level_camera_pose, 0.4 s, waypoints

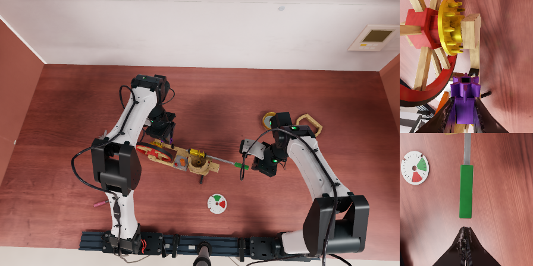R 186 822 205, -36 93 -12, 30 23 93, 0. L -120 800 303, 17 94 -31, 40 22 89, 16. Camera 934, -1 93 38, 100 1 0
R546705301464593488530523593000 L470700326517594469540522589016

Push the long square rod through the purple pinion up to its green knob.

L469702327516594471535522591000
